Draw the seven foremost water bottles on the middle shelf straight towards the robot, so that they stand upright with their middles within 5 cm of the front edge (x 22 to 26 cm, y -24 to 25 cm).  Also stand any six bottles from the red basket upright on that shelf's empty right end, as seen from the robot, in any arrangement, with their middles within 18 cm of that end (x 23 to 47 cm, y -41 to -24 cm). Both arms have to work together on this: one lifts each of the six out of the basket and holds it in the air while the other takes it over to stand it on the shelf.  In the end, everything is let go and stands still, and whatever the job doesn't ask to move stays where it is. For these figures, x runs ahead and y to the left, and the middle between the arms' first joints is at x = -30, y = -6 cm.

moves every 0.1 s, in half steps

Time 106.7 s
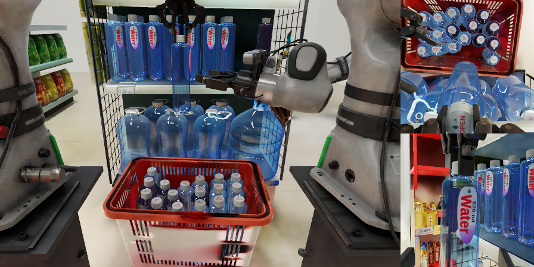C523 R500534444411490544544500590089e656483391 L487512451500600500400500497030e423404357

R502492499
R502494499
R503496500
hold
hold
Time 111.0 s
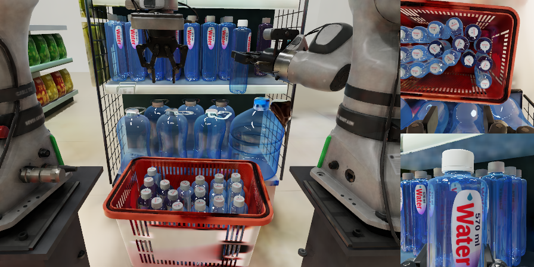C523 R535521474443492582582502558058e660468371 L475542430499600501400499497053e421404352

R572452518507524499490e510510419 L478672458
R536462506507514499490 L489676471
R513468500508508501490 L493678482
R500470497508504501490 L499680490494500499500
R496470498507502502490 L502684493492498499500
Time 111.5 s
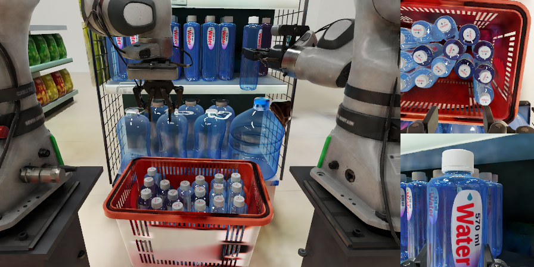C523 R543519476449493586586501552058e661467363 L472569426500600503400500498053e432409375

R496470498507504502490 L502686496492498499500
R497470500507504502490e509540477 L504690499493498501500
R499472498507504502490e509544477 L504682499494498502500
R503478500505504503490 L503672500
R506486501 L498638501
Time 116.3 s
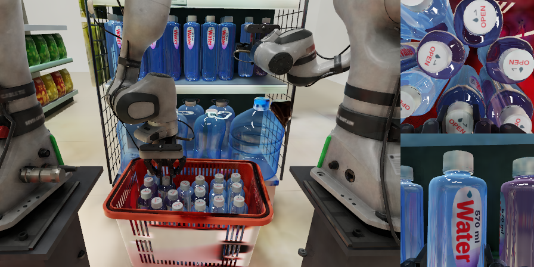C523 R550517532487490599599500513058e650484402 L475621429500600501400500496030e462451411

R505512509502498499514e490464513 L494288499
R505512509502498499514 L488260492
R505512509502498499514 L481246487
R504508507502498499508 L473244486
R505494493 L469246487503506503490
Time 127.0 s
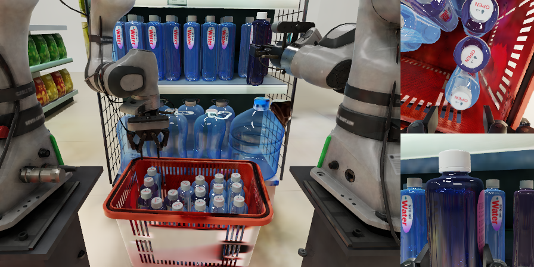C523 R550515477466490593594500535057e662477354 L458608446500600500404500473053e442439416

L500496500
L500496500
L500496500
R500496500 L500496500
R500496500 L500496500
R506496511500506500490 L500508500
R511496522498510501490 L501522502
R527498551498524501490 L501552504
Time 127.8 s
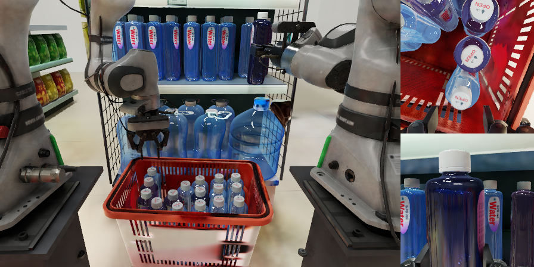C523 R552515478468489594595500532057e662477356 L458609446500600500404500473053e442440416

R537502576498534501490 L502584506
R542504595499540498490 L502594506
R541508606497542500490 L504596505
R541510612496542498490 L503584503
R541512615494542499490e487570610 L502570506
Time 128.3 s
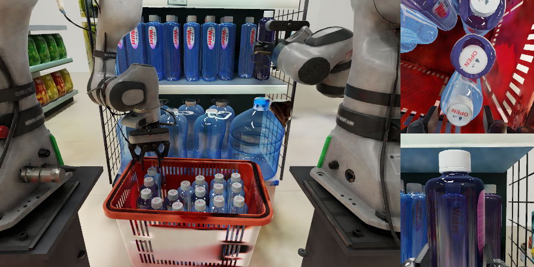C523 R560513494491487599600500509057e662480369 L459620446500600499403500474053e445450421

R541514615494540499490e481564609 L502550506
R539512616494538499490 L499534506
R539506616496536498490 L501522504
R540502617496534498490 L500516503
R534502607496526498490e468532581 L498514501
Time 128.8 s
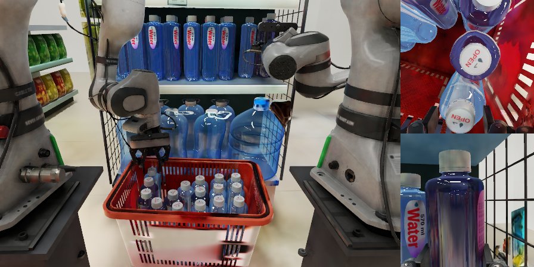C523 R568514512514487598599501486057e658487387 L459623447500600499403500474053e446454423

R527504598494520499490e471518568 L498514501
R520504580495512497490 L499514498501498502460
R515500565495506497490 L500512500500500500460
R510500544496504498490 L500508500500500500460
R507502528 L498504501500502500461
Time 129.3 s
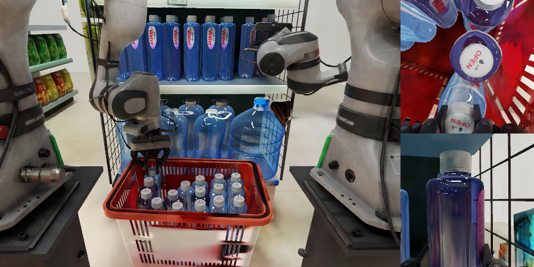C523 R571514523520488597598501480057e654488395 L459625446500600500404500473032e448455423

R503512519e495494512 L499488506500502500469
R501520517e493496514 L501476507500502500469
R500524516 L501448510500502500469
R500528513 L502420512
R500524513 L501370510
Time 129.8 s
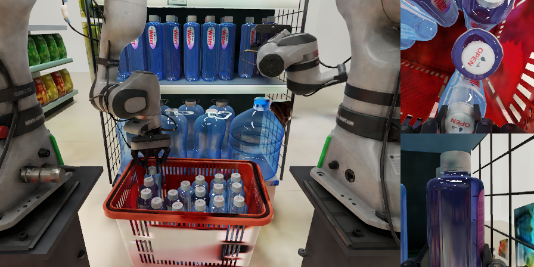C523 R571517524520489597598501480057e654488396 L459623447500600500404500473032e447452422

R502516512 L498324507
R501510510497500497514 L497280503
R501510510497500497514 L492252496
R501510510497500497514 L485240489
R502512509497500497509 L479238481e376306307
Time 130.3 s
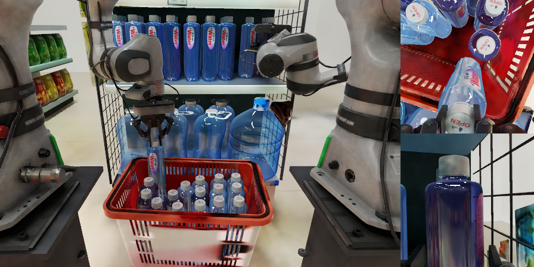C523 R571516525520489597598502480071e654488396 L463598451501600500404501472032e437431412

R499516496 L472244476e401330281
R496516480e502488499 L465252474501504504490
R492514452 L467264473502508509490
R487512428 L479270471503510510490
R478510399496490498500 L507280474503516510490
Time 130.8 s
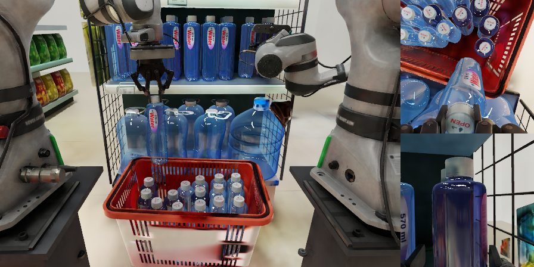C523 R568516521520489597598502481071e654487395 L465555451504600497404503473032e425408378

R473508380497482497500 L529286479505520509490
R470506364497468497500 L559300487506526508490
R464508353496458498500e545442366 L584312495505530506490
R457510348496448498500e542432348 L590338498504530505490
R455512342496444498500 L585360502501528504490
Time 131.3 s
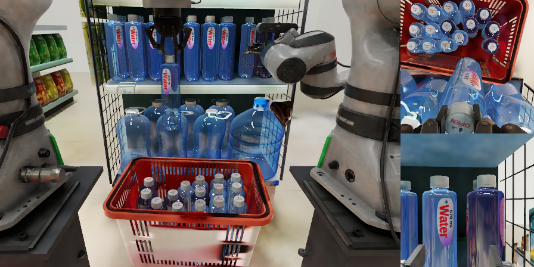C523 R559515500496487599600501504071e660482381 L480524450502600500401502488032e426404356

R442518343496440498518 L559396503501522504490
R429524343493438498518 L535422505501516504490
R410536354493438498516e501450413 L508448504499510506490
R396542365493438498507e499476449 L494464502499506506490
R383546381493440498500 L487474503499504506490
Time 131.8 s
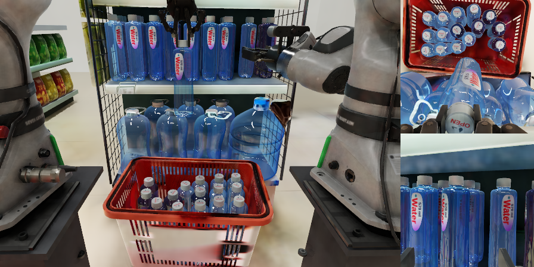C523 R544518475458488590591499542089e662473363 L489515450502600500400502495032e427405355

R376550392494440499500 L485476504499504506490
R372552399496442501500e501538548 L485476504499504506490
R367554403496442501500e499552568 L485476504
R365554407494442502500 L487476506
R365554412494442502500 L487482506
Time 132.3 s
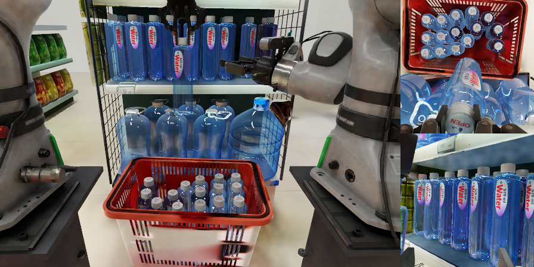C523 R521526456427489568569497573089e661475373 L488513450501600498400501497032e427405356

R372550421494446502500 L487488503
R380548428494450502500 L490494501
R408540446493462504500 L492498496
R433532460493472504500 L496500495
R464524478494486502500e488532533 L497500497
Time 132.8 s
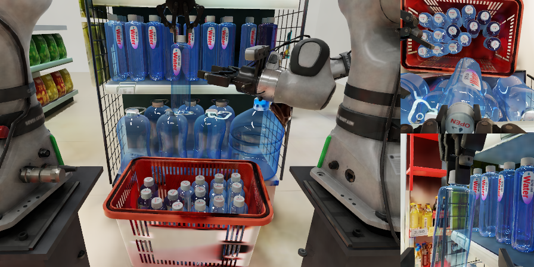C523 R502531445411490545546497589089e656480390 L487512451500600499400500497032e427405355

R485516489494494502500e496524511 L497502497
R498512494494498502500 L496504498
R503510495494500502500 L496504498
R505510496 L496504498
R503510495
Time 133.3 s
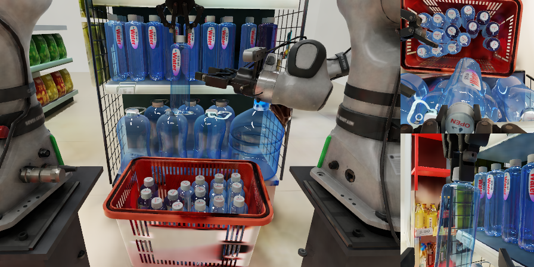C523 R500533444410490543544498590089e656481392 L487512450500600499400499497032e427405355

R503508497
R502502499
hold
hold
hold
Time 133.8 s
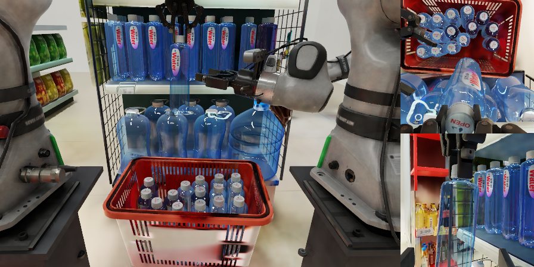C523 R501533444411490544544501590089e656483391 L486512450499600499400499497032e427405354

hold
hold
hold
hold
R488502505
R476500512
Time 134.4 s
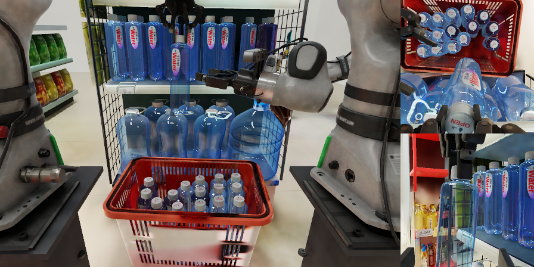C523 R501533444411490544544501590089e656484392 L487512450500600499400500497032e427405354

R446500526
R418498539
R408494543e431500620
R408492543e427486618
R424494537
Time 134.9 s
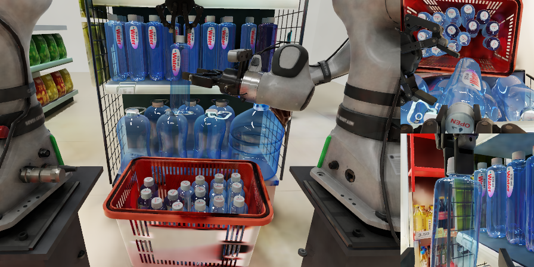C523 R491533448411490544544502590089e650487403 L487512450500600500400500497032e427405354

R442494533
R468492527
R487492521503504497500e478470526
R496490517504506499500e487470516
R499490514504506499500
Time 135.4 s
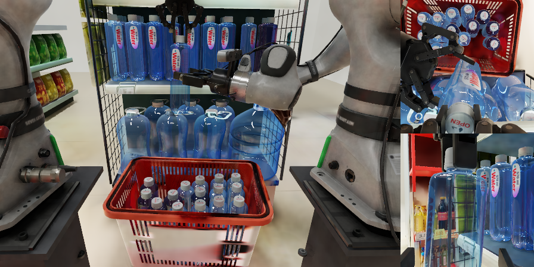C523 R484534451410489543543502590089e644486411 L487512450500600500400500497032e427405354

R498492510503504497460
R498494507503504497460
R498496504502502496460
R497496500502500496460e483454517
R498496501502500499460e486458514 L502502496
